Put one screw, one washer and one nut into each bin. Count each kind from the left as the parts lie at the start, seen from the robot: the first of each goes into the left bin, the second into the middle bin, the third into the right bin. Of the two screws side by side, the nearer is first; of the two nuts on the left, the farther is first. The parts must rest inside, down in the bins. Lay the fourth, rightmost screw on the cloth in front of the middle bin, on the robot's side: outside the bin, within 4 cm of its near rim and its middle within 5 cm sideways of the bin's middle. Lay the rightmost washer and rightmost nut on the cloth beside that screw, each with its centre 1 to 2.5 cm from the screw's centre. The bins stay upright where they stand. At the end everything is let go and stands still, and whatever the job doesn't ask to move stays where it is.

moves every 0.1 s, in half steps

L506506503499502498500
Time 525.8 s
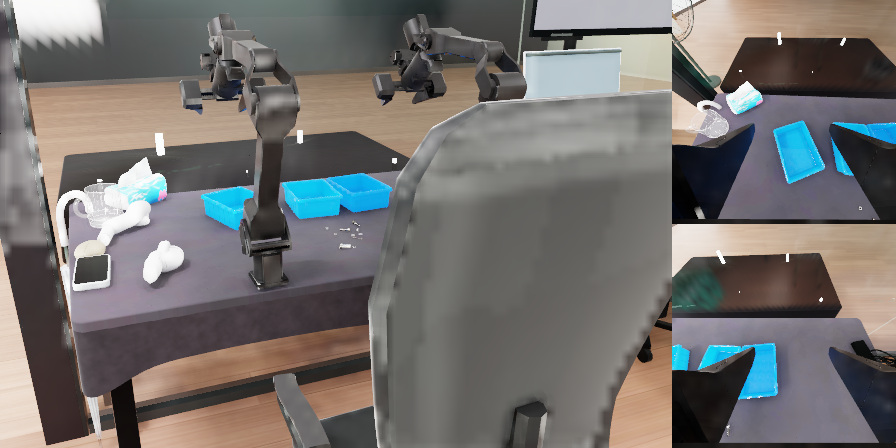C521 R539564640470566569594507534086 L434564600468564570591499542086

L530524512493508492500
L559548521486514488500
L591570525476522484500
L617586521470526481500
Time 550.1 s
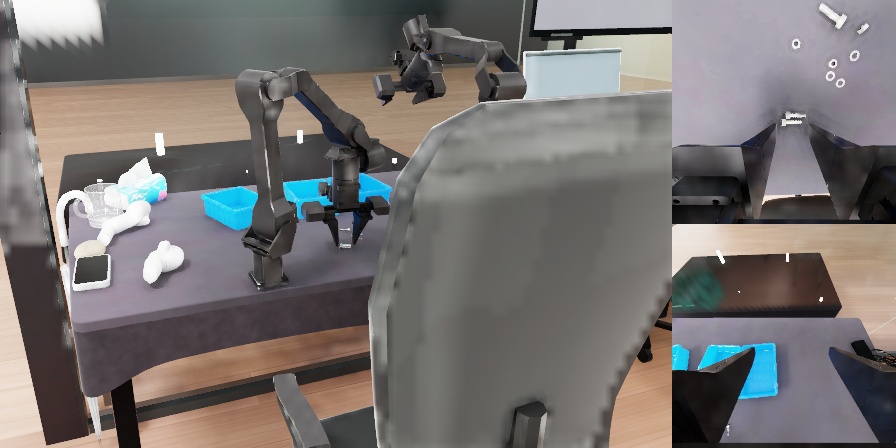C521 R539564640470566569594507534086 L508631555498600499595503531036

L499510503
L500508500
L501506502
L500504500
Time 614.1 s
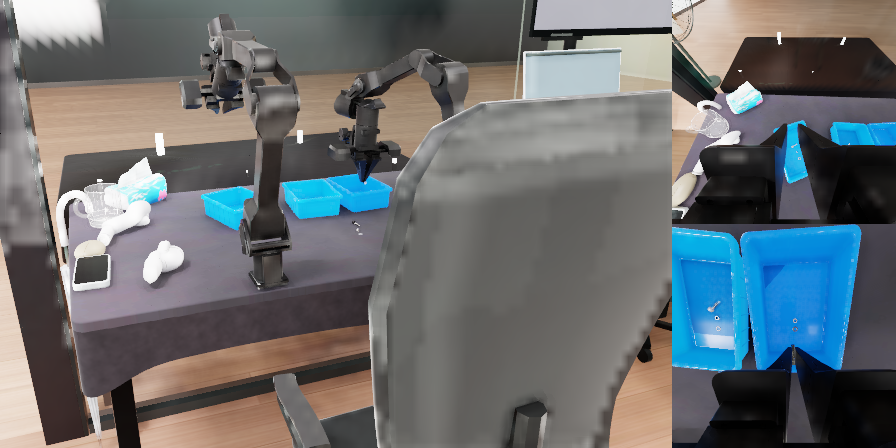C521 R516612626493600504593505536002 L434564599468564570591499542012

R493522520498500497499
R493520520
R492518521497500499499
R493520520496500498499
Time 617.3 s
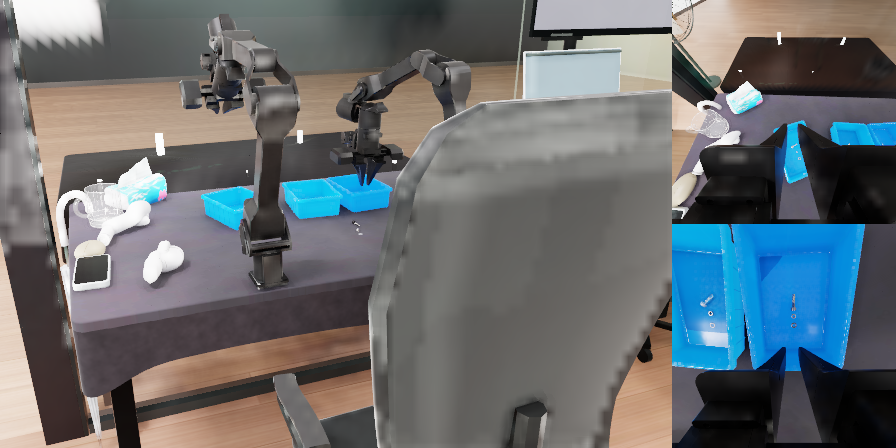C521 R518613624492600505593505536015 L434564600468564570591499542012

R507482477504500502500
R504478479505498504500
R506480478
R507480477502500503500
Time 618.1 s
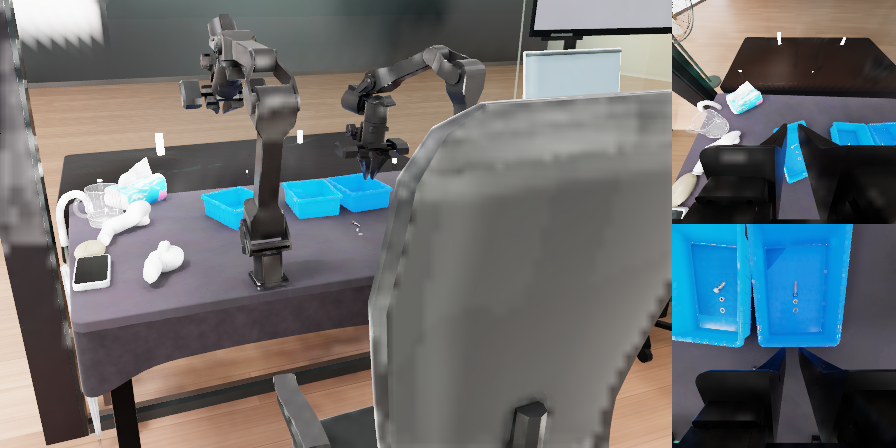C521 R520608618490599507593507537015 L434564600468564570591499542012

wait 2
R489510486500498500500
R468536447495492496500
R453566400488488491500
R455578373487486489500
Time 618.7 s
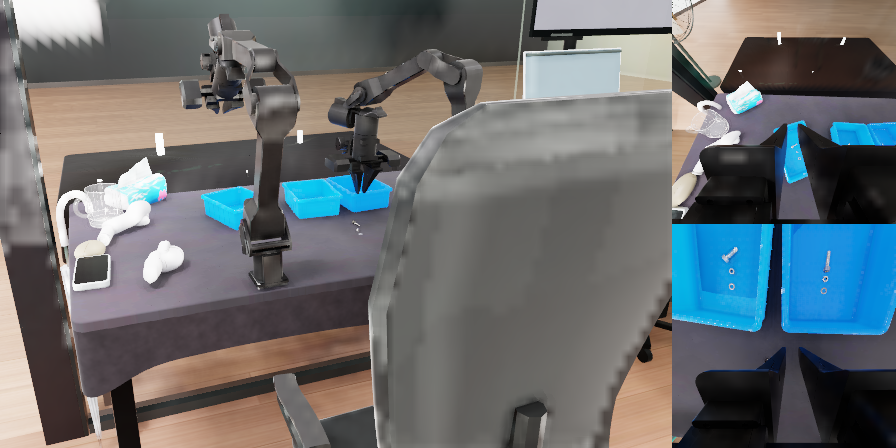C521 R514616604493600502591506542015 L434564600468564570591499542012

R472574377488486488500
R489550414492490491500
R498522464497496495500
R500506493
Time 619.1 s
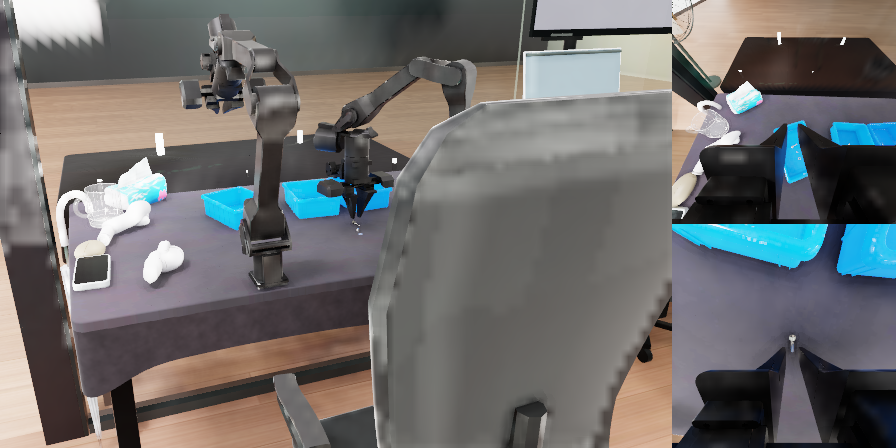C521 R512624590498600498589503546015 L434564600468564570591499542012

hold
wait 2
R500506500
R501512502
R503516501
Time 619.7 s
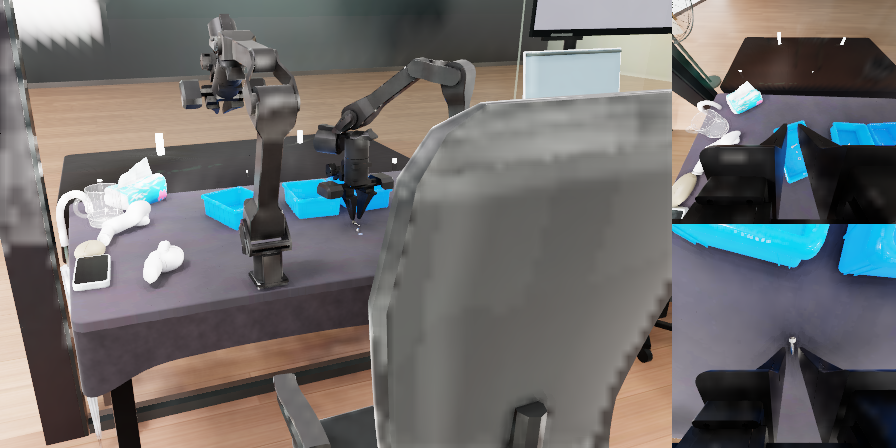C521 R512625590498600498589503546015 L434564600468564570591499542012

R503514501
R503512498
R500510500
R500510500
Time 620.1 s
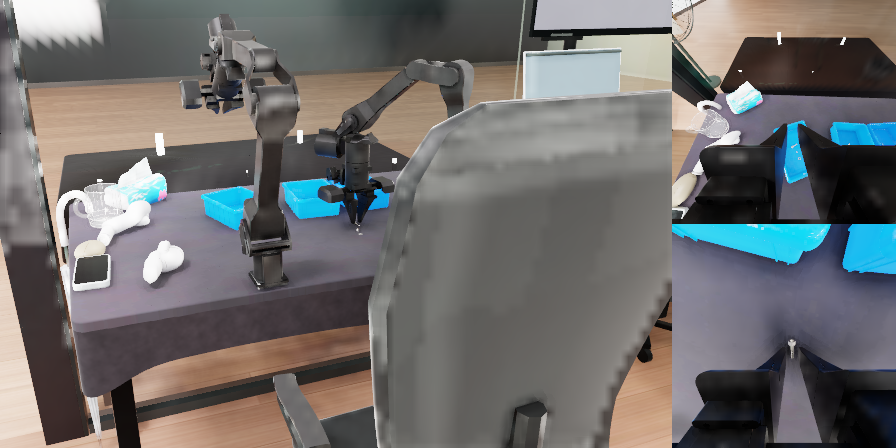C521 R512627590498600498589503546015 L434564600468564570591499542012

R500506500
R502506499
R502504499500498500486
R502502499500498500486
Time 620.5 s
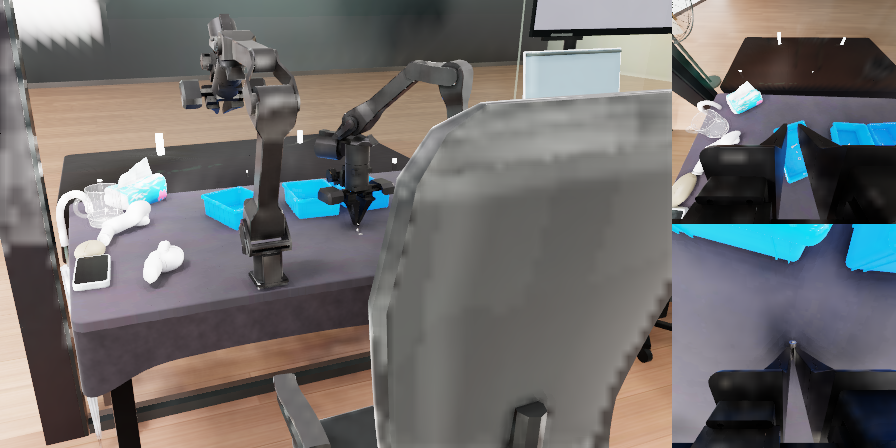C521 R512628590498600498588503547005 L434564600468564570591499542012

hold
hold
R502490499
R500476500
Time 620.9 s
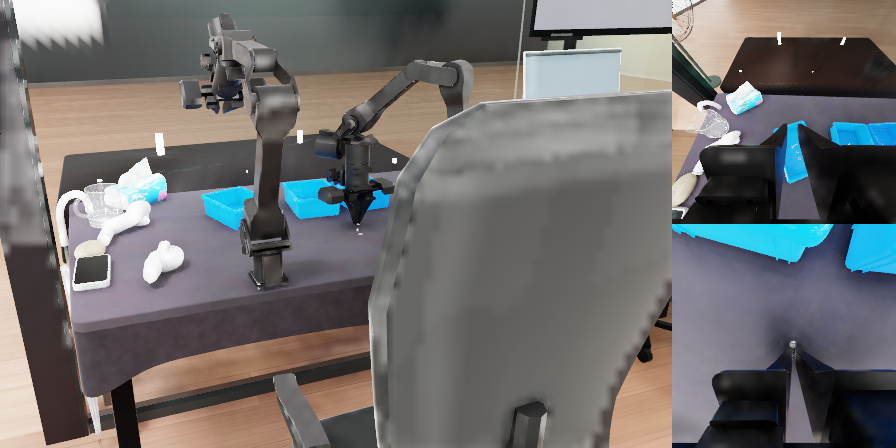C521 R512627590498600498588503547002 L434564600468564570591499542012

R500474500
R500486500
hold
hold
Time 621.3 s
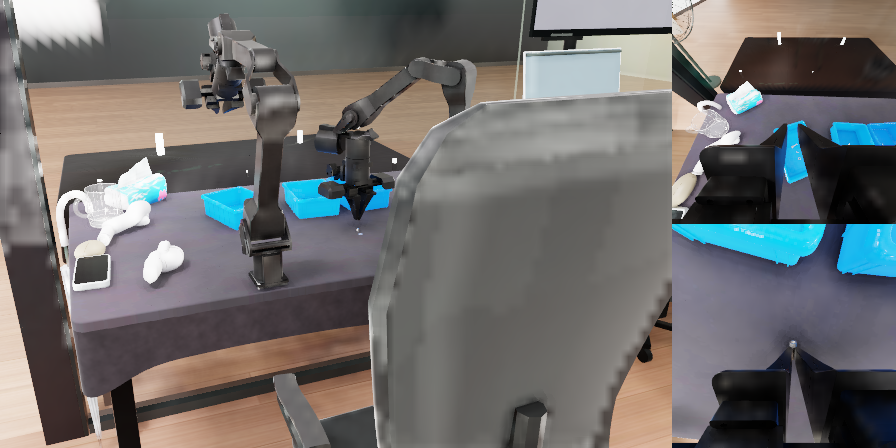C521 R512625590498600498588503547002 L434564600468564570591499542012

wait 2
R487498505503504501499
R457496518511514503499
R426494528518524508499
R405492533524532514499
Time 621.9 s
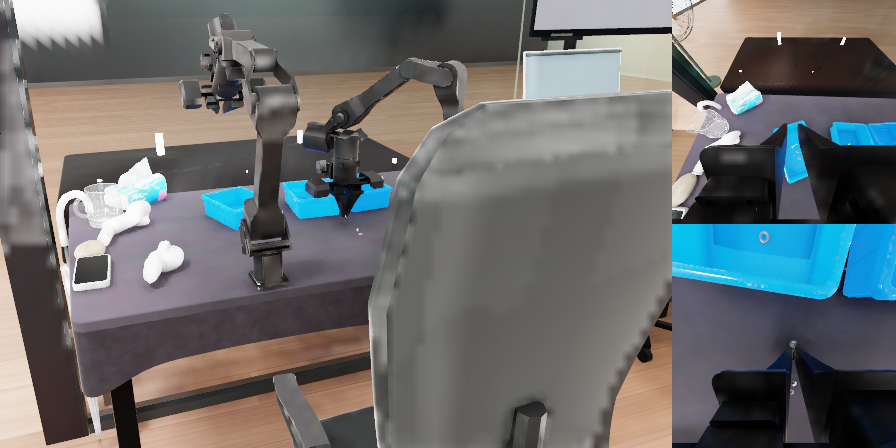C521 R502624594495600507593502538002 L434564600468564570591499542012

R409494526522530513499
R436496514515520510499
R474498506506508503499
R497502502
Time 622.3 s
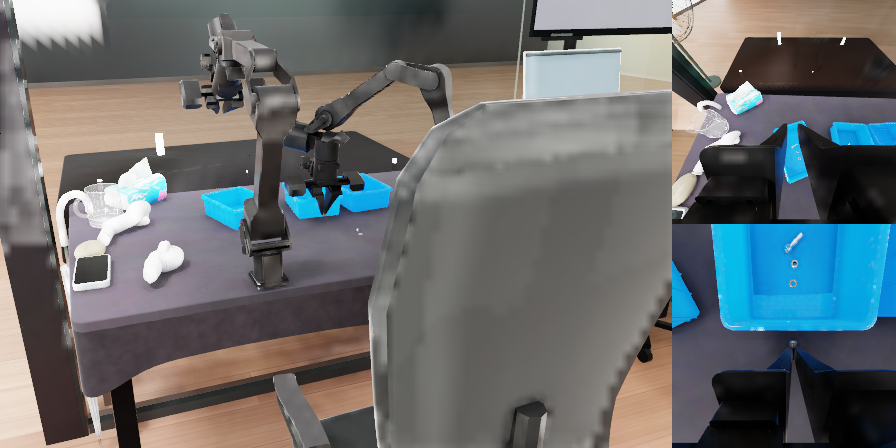C521 R491624596492598517596504527002 L434564600468564570591499542012

hold
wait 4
R502506499
R502512499
R500514500
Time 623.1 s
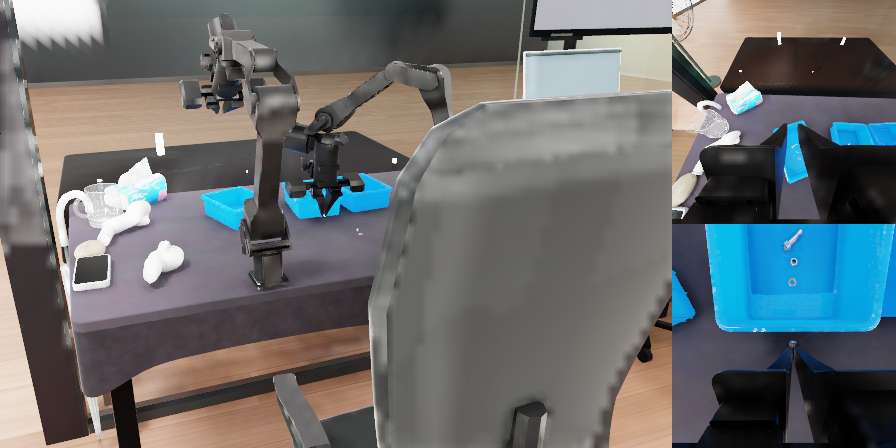C521 R491625597492598517596503527002 L434564600468564570591499542012

R500514500
R500512500
R503510498
R502508499
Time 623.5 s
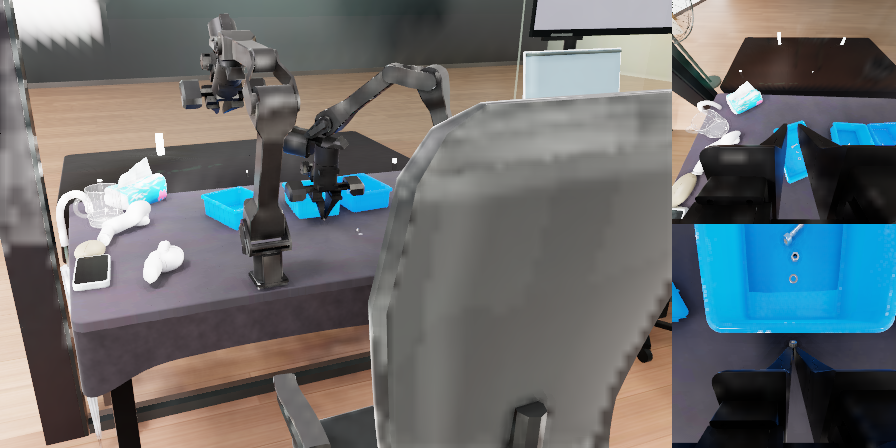C521 R491627596492598517596503527002 L434564600468564570591499542012

R500506500500502500519
R500504500500500500519
R500500500498500501516
hold
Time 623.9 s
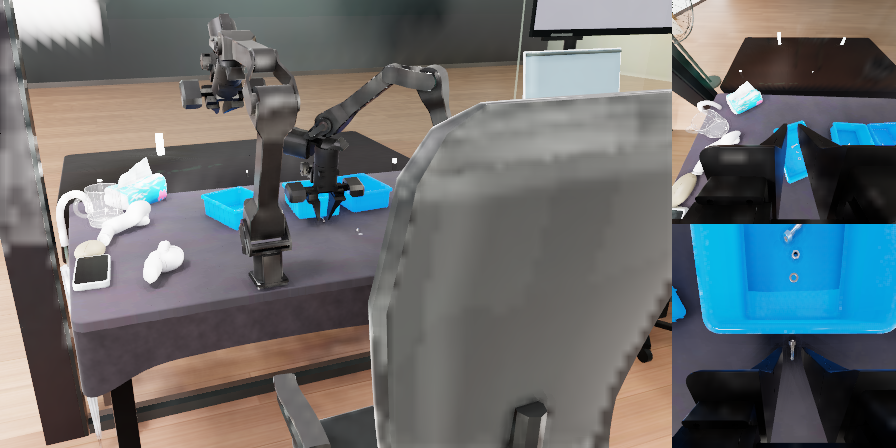C521 R491628597492598517596503527022 L434564600468564570591499542012

R502488499
R500476500
R502476499
R502488499
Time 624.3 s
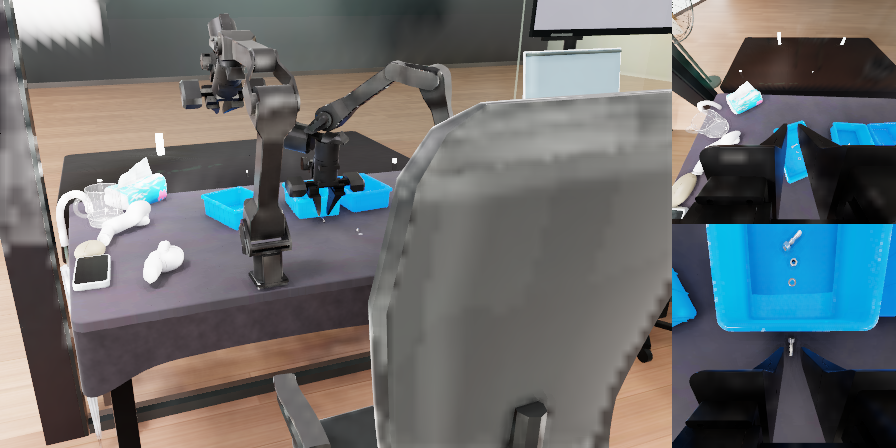C521 R491624596492598517596504526019 L434564600468564570591499542012

hold
hold
hold
R512500488497496499500
R543500454490482494500
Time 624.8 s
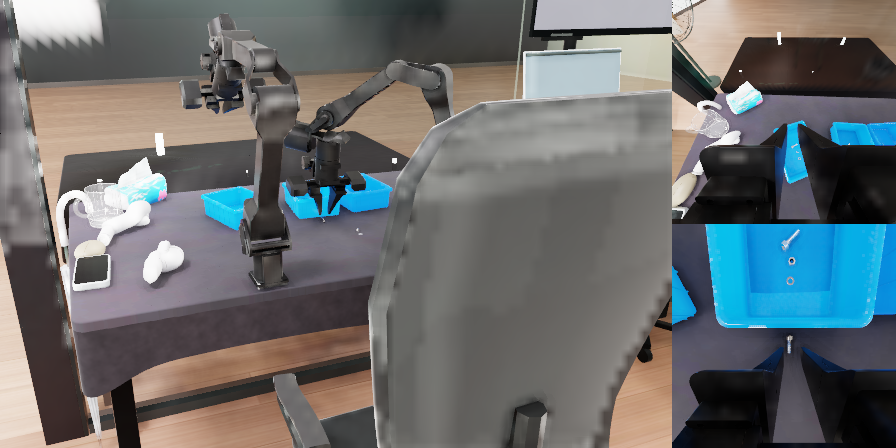C521 R493624595492598516596504528019 L434564600468564570591499542012

R578502417482468490500
R603506400477460485500
R601510408477464488500
R572508437484476493500
